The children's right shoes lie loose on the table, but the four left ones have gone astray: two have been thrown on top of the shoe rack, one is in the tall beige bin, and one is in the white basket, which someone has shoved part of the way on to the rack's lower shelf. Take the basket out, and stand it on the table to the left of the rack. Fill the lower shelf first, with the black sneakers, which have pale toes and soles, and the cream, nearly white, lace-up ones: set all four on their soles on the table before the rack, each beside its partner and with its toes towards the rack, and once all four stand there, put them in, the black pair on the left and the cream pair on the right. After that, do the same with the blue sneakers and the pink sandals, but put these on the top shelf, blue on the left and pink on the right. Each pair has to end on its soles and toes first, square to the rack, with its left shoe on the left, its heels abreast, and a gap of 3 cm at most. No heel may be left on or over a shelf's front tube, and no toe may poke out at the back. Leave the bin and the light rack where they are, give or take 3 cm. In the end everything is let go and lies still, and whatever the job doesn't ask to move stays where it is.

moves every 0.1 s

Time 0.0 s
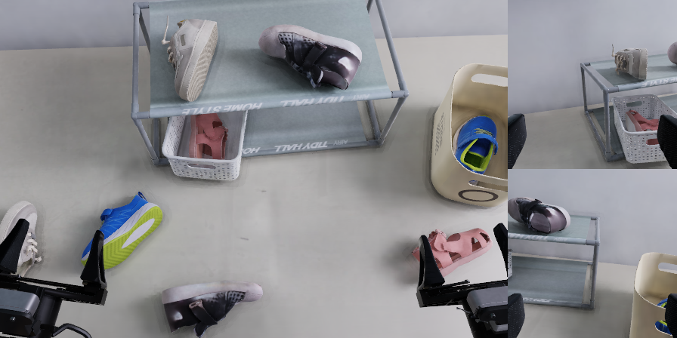C565 R571653298489508599599493511100 L433650299514498599599508486100

L506503505496503506500
L512505510491506512500
L517506513488509517500
L519503514489510518500
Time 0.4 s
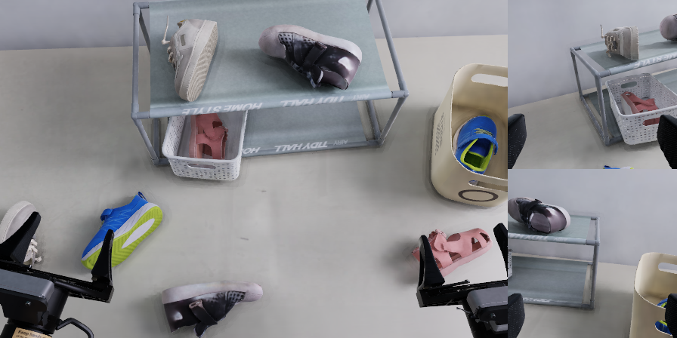C565 R571653298489508599599493511100 L436653302520510598596518479100

L520505515489511519500
L520507516489511519500
L520508517489511519500
L520508518489511519500
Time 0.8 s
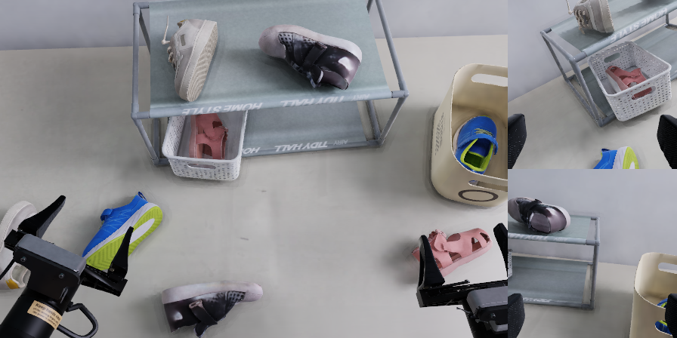C565 R571653298489508599599493511100 L443657307527528592587534464100

L519508519489511519500
L519509519489512518500
L519510519489512518500
L520512519489512518500
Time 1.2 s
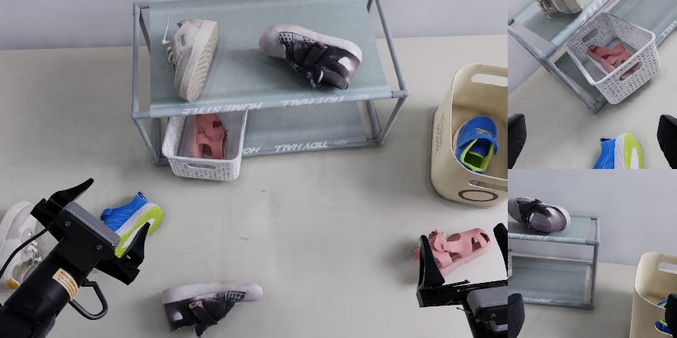C565 R571653298489508599599493511100 L448661313529546584572547449100

L520513519489512518500
L520513520489512517500
L520514521489512518500
L520515521489512518500
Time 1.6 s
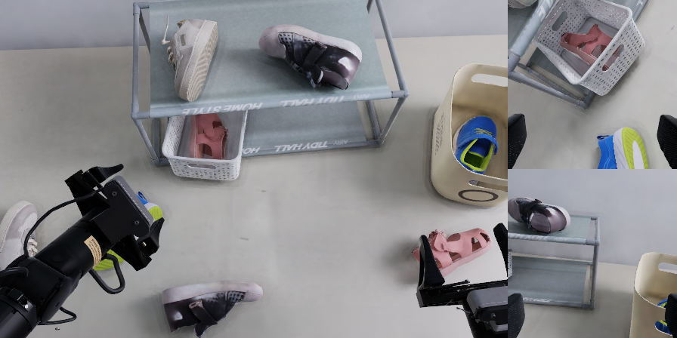C565 R571653298489508599599493511100 L455667319528563572553552433100

L520516520489511517500
L519517520489512519500
L519516520489512519500
L519517520489513519500
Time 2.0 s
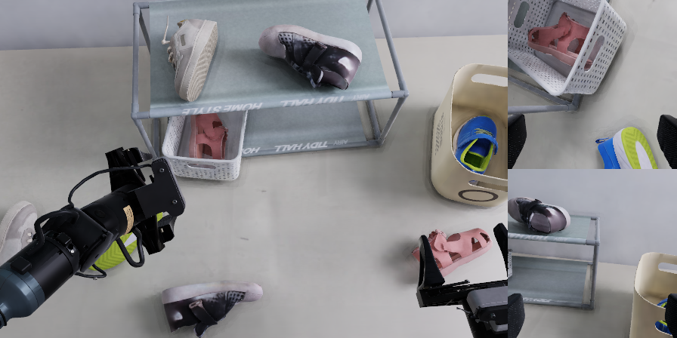C565 R571653298489508599599493511100 L461674325521577560532552421100

L519518520490513519500
L519519520490513519500
L518518518490511518500
L515516516492510516500
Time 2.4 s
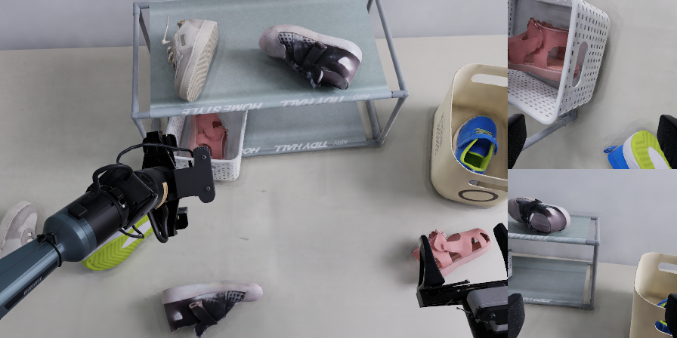C565 R571653298489508599599493511100 L467680331511587548511547412100

L513513513493508513500
L508508508496506508500
L507506506496505507500
L507505505497505506500
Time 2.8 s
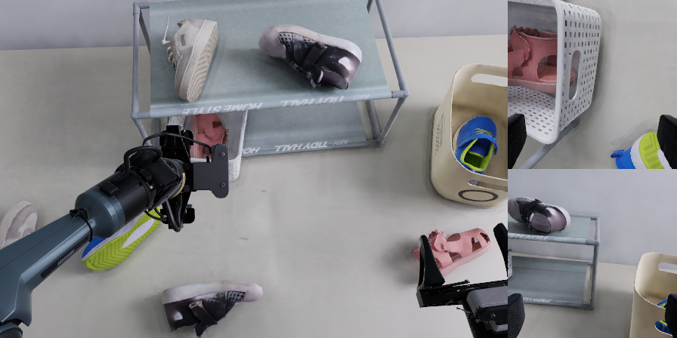C565 R571653298489508599599493511100 L469684334505590543501543410100

L508505506497505506500
L508505505497504506500
L507505505497504506500
L507504505497504506500
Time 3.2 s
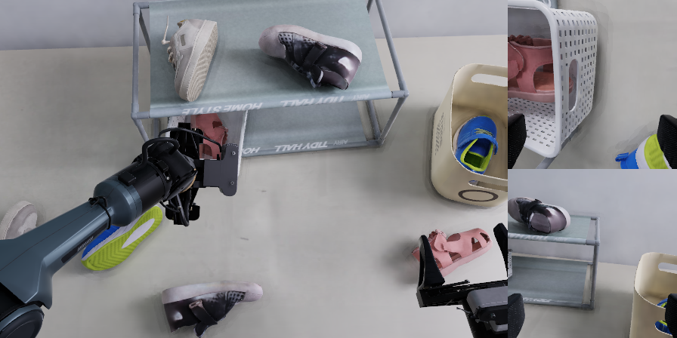C565 R571653298489508599599493511100 L471686336501592539495539408100

L506504505498504505500
L505502504499503504500
L504501502499502502500
L503499501
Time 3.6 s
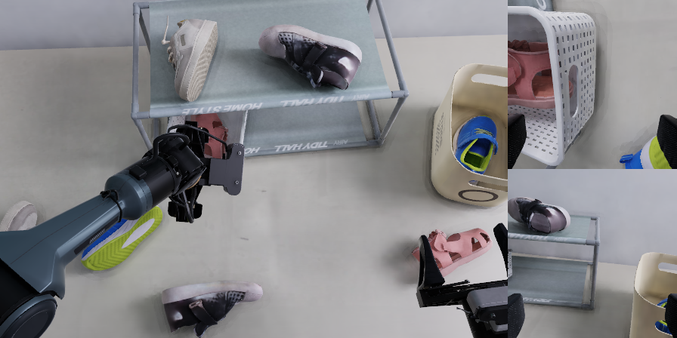C565 R571653298489508599599493511100 L472687337499592538491538408100

L502499500
L502499500
L503499500
L502499500
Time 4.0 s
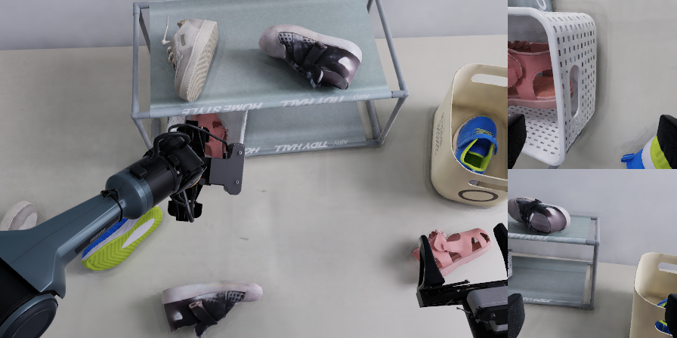C565 R571653298489508599599493511100 L472687337499592538490538408100

L502500500
hold
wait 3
L500508501
L500514502
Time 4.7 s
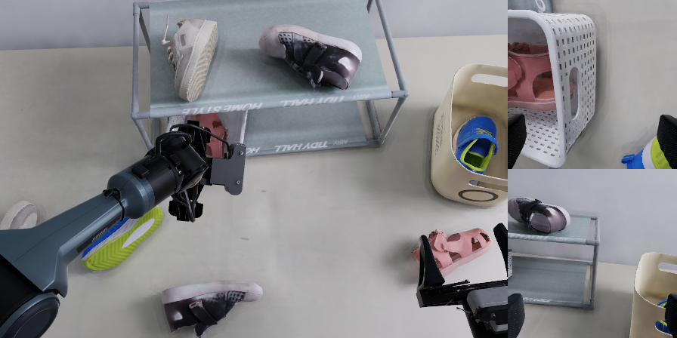C565 R571653298489508599599493511100 L472688337498593538489537408100

L500518503499500500500
L499518503
L498516503
L498513503
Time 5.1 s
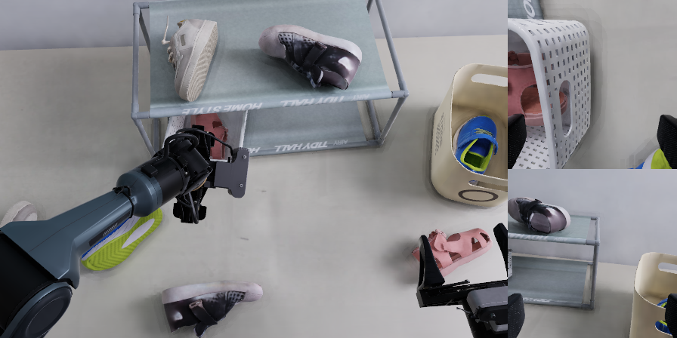C565 R571653298489508599599493511100 L473693337499593536489536407100

L497512503499499500500
L496511502
L496511502
L497509503
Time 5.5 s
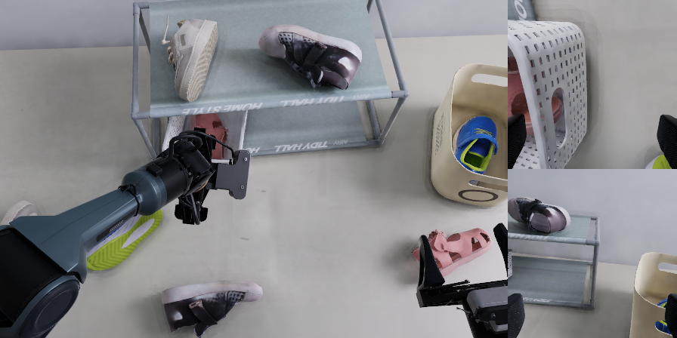C565 R571653298489508599599493511100 L474696338498594535488535407100

L496507502
L496504502
L495503501
L495503501
L495502501
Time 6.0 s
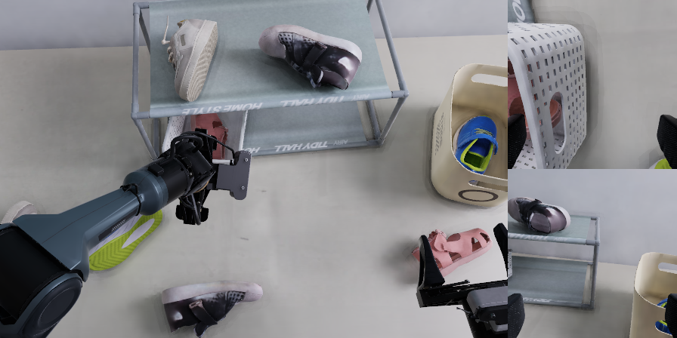C565 R571653298489508599599493511100 L474696338499594535488535407100

L495502501
L496502501
L498501501
hold
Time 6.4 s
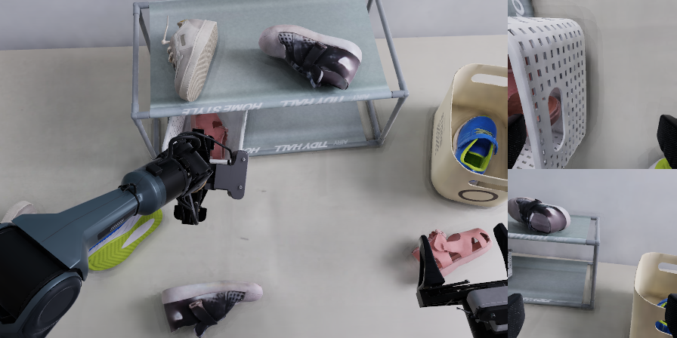C565 R571653298489508599599493511100 L473697338498594535489535407100

hold
hold
L500500500500500500460
L500500500500500500460
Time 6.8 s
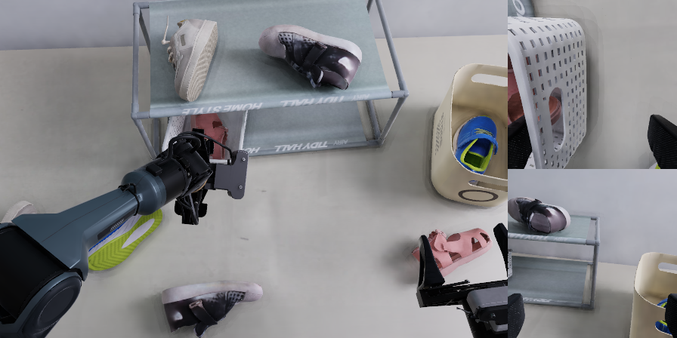C565 R571653298489508599599493511100 L473697338499593536489535407075

L500500500500500500460
L499500499500500501460
L499500499499500501460
L500501499499500500464
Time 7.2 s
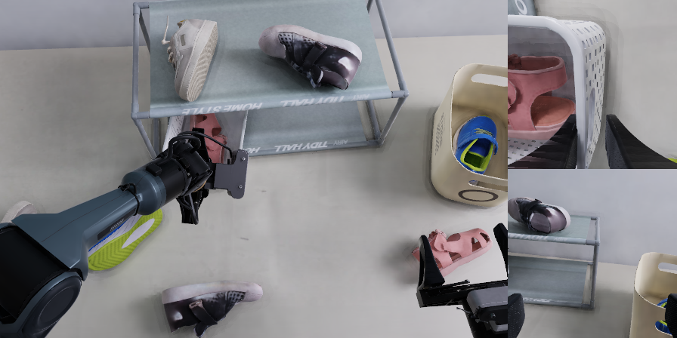C565 R571653298489508599599493511100 L473697339499593536489536407012

L500501499499500500480
hold
hold
L502497501
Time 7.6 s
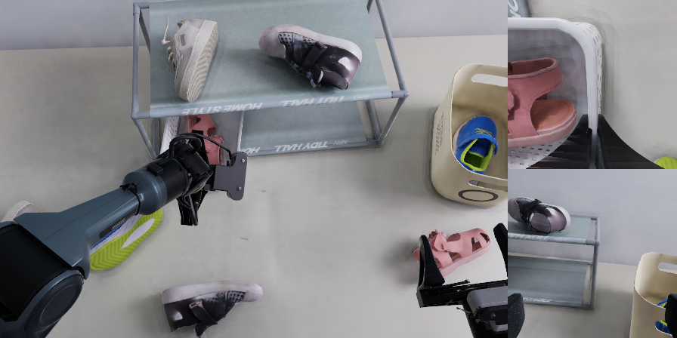C565 R571653298489508599599493511100 L472698338497594534489534407003

L502497502
L505491488498501501498
L509485475494501503498
L511480466491500504498
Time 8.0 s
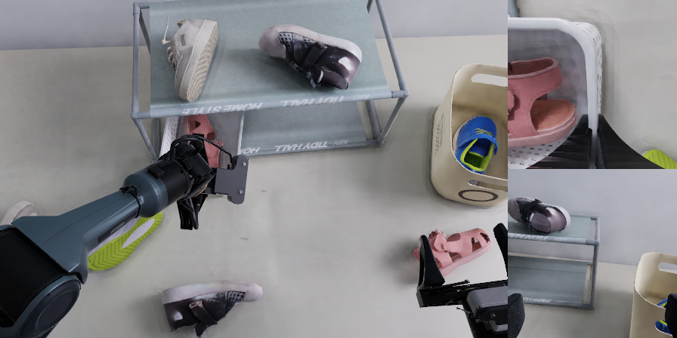C565 R571653298489508599599493511100 L472696333494595530488529405003

L513481461494501502498
L512483459497501500498
L510486458
L507487456497500499498
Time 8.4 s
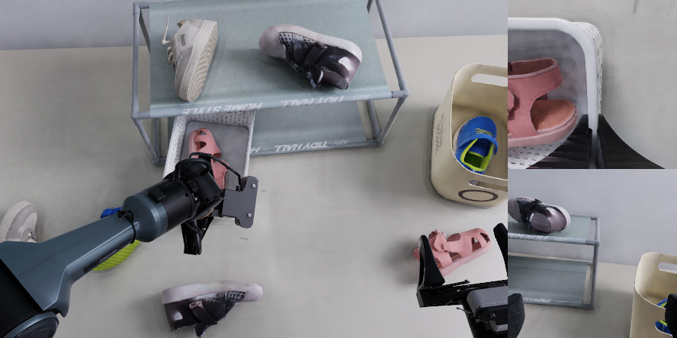C565 R571653298489508599599493511100 L475691320494596526487525404003

L505486456495500499498
L504484457494500499498
L494477454494500498498
L482471451494500498498
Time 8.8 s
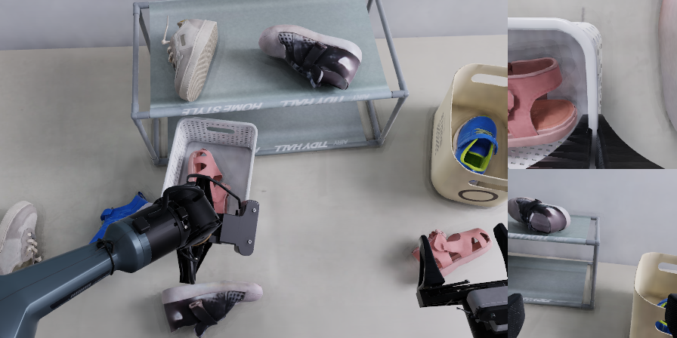C565 R571653298489508599599493511100 L475685306496598521486520403003

L472472459496500498498
L467477467
L466482474500501499498
L463486483502500499498
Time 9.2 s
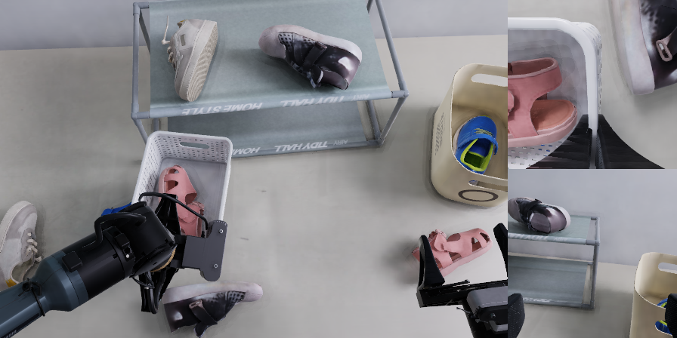C565 R571653298489508599599493511100 L464676296498598518487518402003

L459488489503499499498
L457490493504498499498
L457492496504497500498
L457494498503496501498
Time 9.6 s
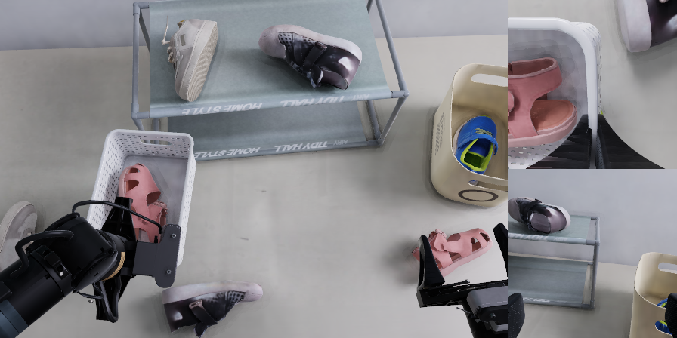C565 R571653298489508599599493511100 L450673294499597523491522403003

L458496499503496501498
L458497502502495501498
L458498504501494502498
L463498505500494502498
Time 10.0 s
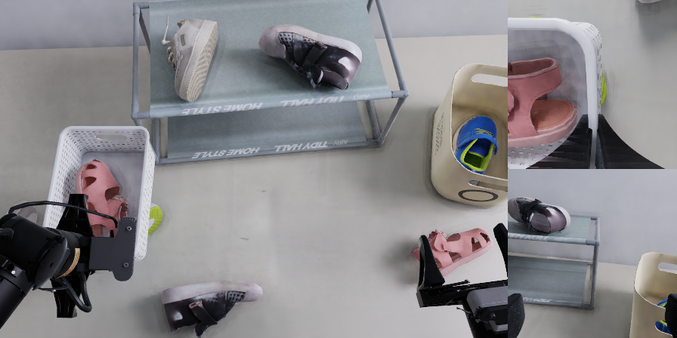C565 R571653298489508599599493511100 L435672296495597524498524403003

L466498512499493502498
L466498518498492502498
L470498522499493501498
L476500531500494501498
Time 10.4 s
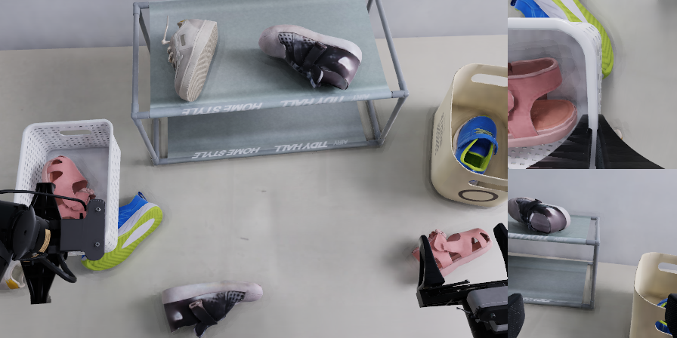C565 R571653298489508599599493511100 L424672300491598519507520402003

L481502539500495500498
L483503545500495500498
L486506547501497500498
L489508547501498500498
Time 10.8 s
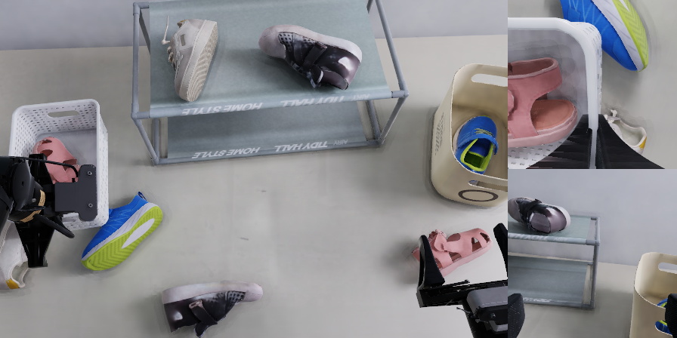C565 R571653298489508599599493511100 L419674312490598516512517402003

L491510547502498500498
L492512547502498500498
L492514546502498500498
L492515546502498500498
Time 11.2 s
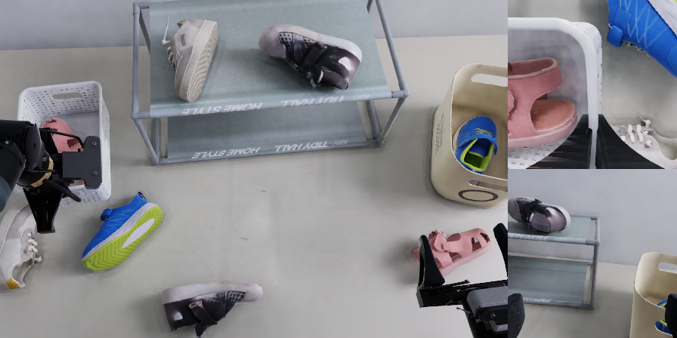C565 R571653298489508599599493511100 L417680326489598515513516402003

L491519544502497500498
L491521541502497501498
L491521537502497501498
L492514528503498501498
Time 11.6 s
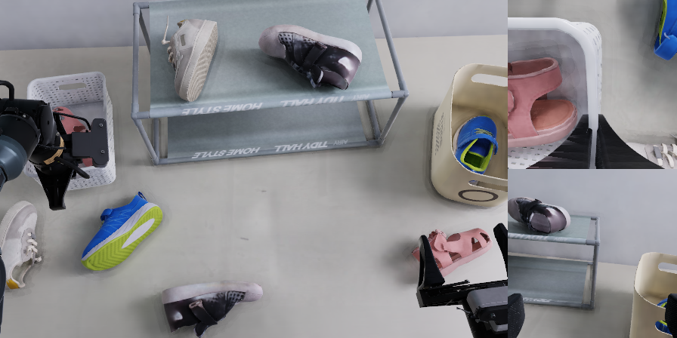C565 R571653298489508599599493511100 L416688337489599513516515402003

L494514520503498501498
L495514515503499501498
L496515513503499501498
L496513511503499501498
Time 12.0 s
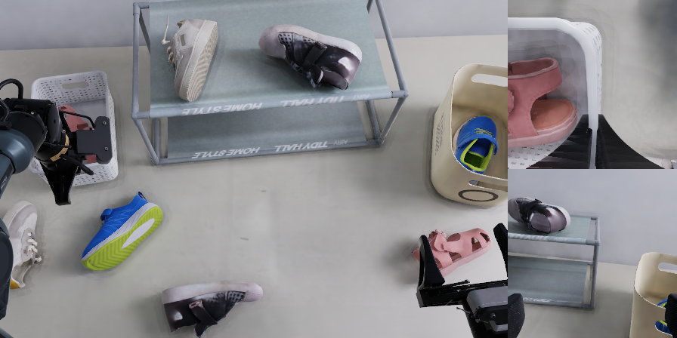C565 R571653298489508599599493511100 L415693341489598514516516403003

L496511509
L496510506
L497510505
L497510504
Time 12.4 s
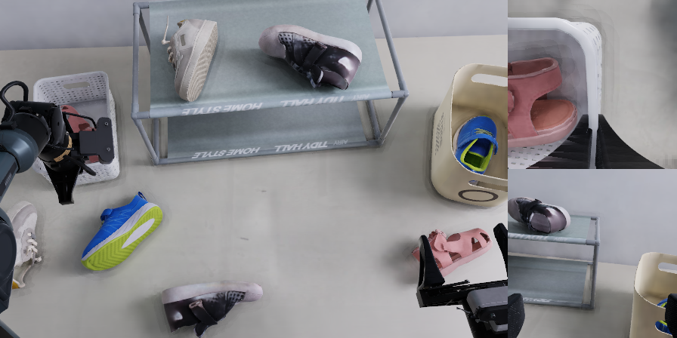C565 R571653298489508599599493511100 L415696342489598515516517403003

L497510504
L497508504
L497505503
L497503503
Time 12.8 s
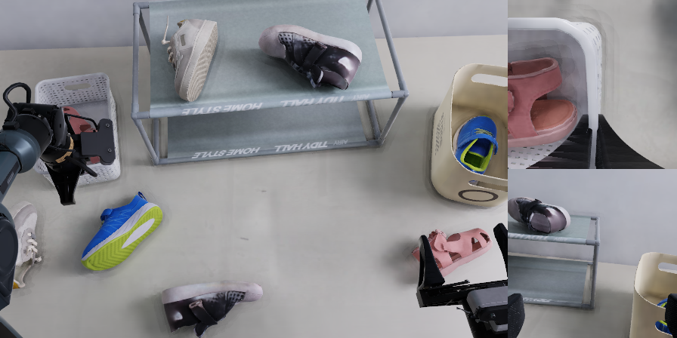C565 R571653298489508599599493511100 L414697343489598515516517403003

L497504503
L497503503
L497503503
L498503502
L499503500
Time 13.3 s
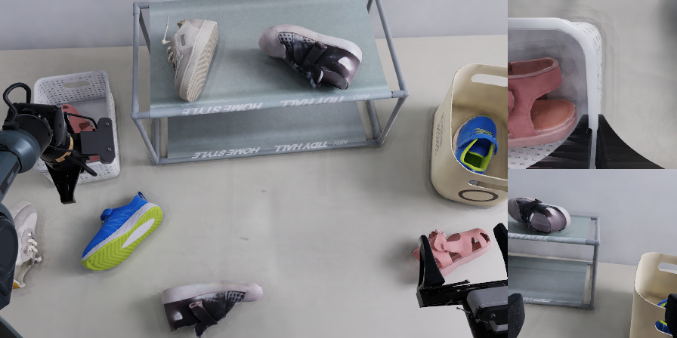C565 R571653298489508599599493511100 L414697344489598517517519403003

L499503499
L499503499
L499503498
L500502498
L500502498
L500502498
L500502499
L500502499
L500502499499500501523
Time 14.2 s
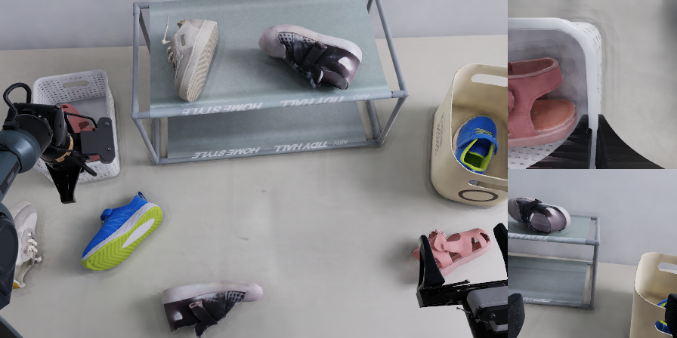C565 R571653298489508599599493511100 L414698344488598517517519403007

L500502499499500501523
L501500498499500500515
L503496499
L503495500
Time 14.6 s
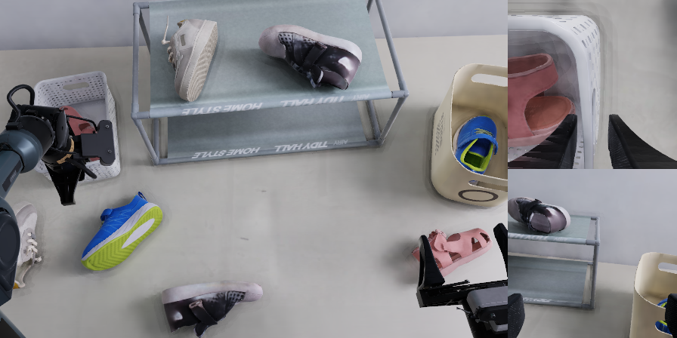C565 R571653298489508599599493511100 L413699344487598516517518403025

L502495500
L502495500
L502482500
L501470501
L498461497500496498500
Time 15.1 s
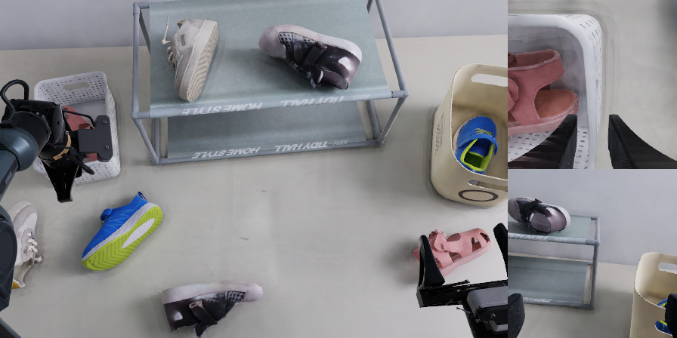C565 R571653298489508599599493511100 L413694344487598516517518403025

L494459494501492497500
L489473487502485495500
L485487483502481494500
L484498481502477494500
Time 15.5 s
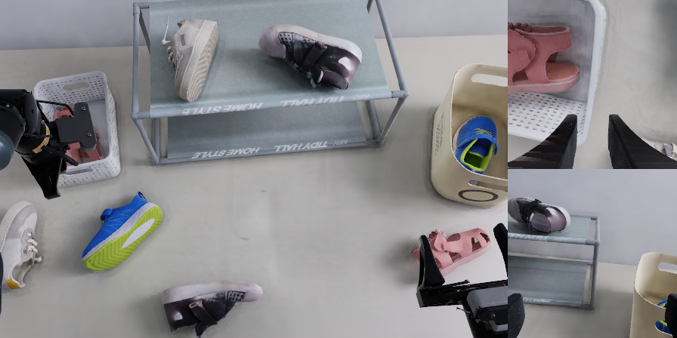C565 R571653298489508599599493511100 L410685340489598516532519407025

L484504479502476493500
L484505480502476493500
L484504482504476493500
L484503483504476494500
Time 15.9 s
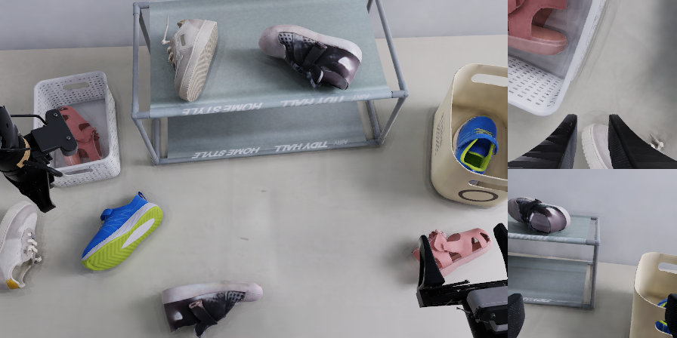C565 R571653298489508599599493511100 L404686332492599514556516419025

L484503483505476494500
L484503484505476494500
L484503484505476494500
L484503484504476495500
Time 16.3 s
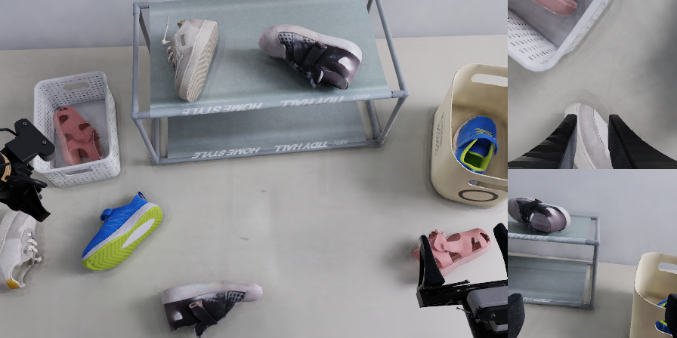C565 R571653298489508599599493511100 L399687326494599516576515437025

L484503483504476495500
L485504484504478495500
L487504487504480496500
L489503490504483496500
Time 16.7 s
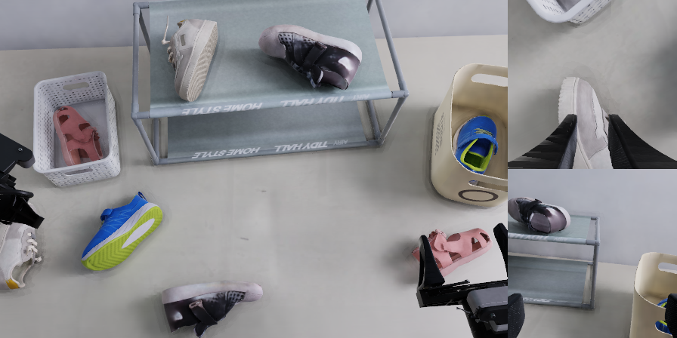C565 R571653298489508599599493511100 L395688321495598517589512456025

L493502495503489498500
L494502496502491498500
L494502496502491498500
L493502495502490498500
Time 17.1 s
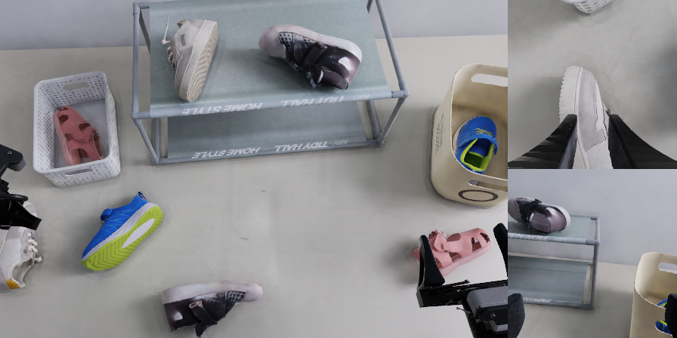C565 R571653298489508599599493511100 L393689319496598518593510465025

L493502494503490498500
L493503494503490499500
L494502496502491499500
L496501499502494499500
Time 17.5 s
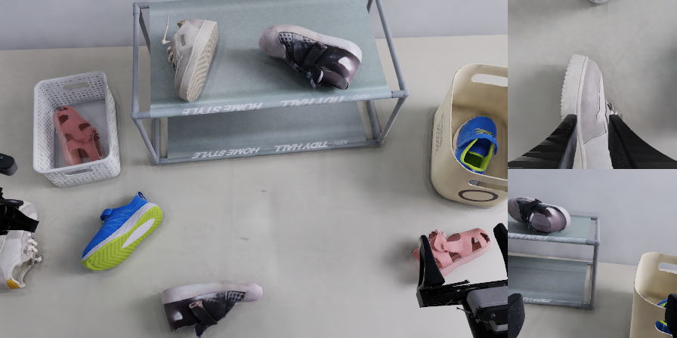C565 R571653298489508599599493511100 L392690316496598518596509473025

L497500501502496500500
L498500501
L498500501
L498500501
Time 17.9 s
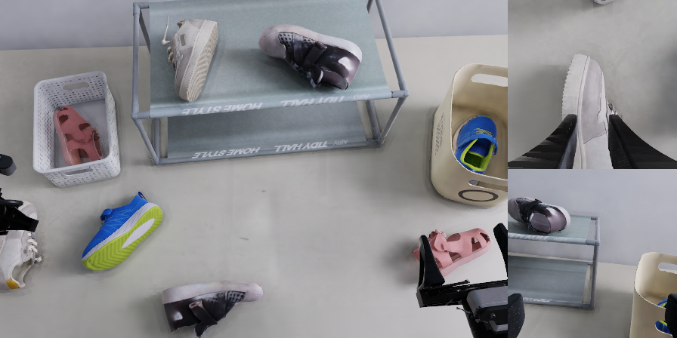C565 R571653298489508599599493511100 L392690317496598519596509474025

L498500501
hold
hold
hold
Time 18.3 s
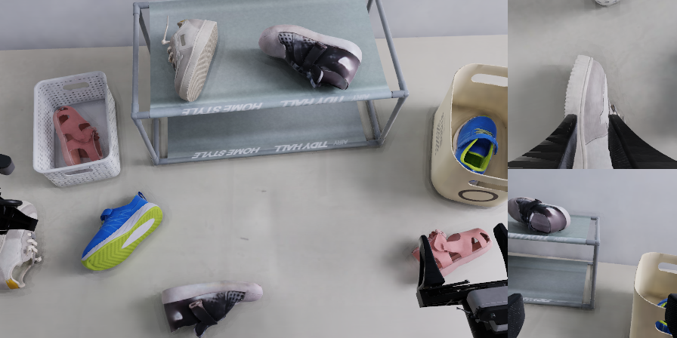C565 R571653298489508599599493511100 L391690317495598520596510476025

hold
L500504501500500499540
L500507502500501499540
L499519503501501499540
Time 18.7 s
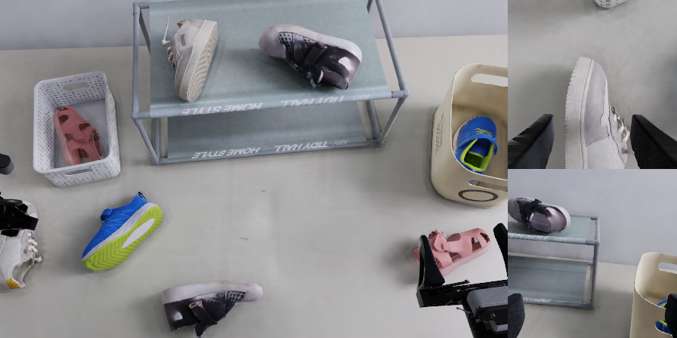C565 R571653298489508599599493511100 L391691317495598521597510477065

L498528504501502498525
L498529504500503498511
L498525504500503499500
L498521504
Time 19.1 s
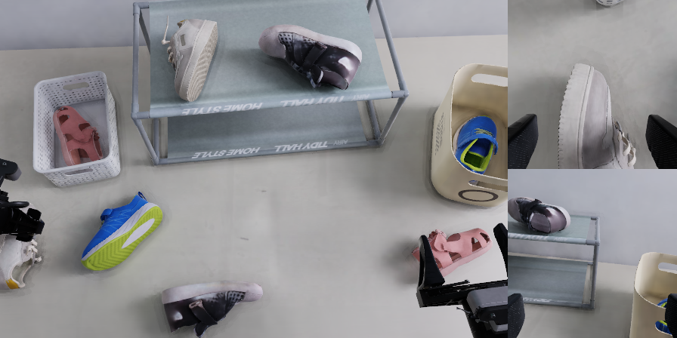C565 R571653298489508599599493511100 L391699318497597522597508476082

L499519503500502499500
L500517502
L500514501
L500513501500502499500
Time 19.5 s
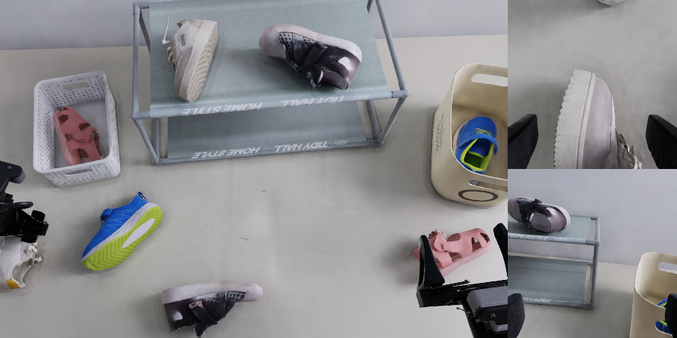C565 R571653298489508599599493511100 L391703319498597523597508475082

L500513501
L500513501
L500512500
L500509499
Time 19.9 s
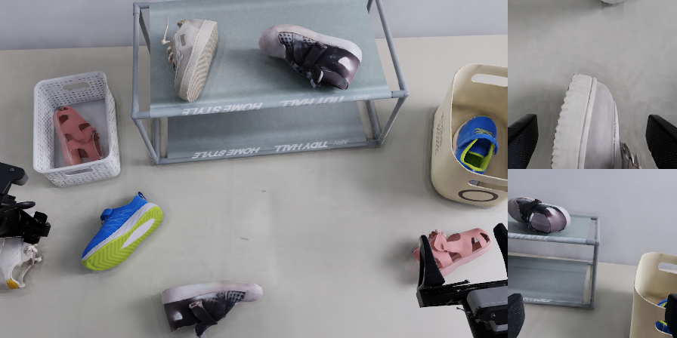C565 R571653298489508599599493511100 L390706320499597524597507475082

L501506499
L501504499
L501504499
L501504499
L501504499
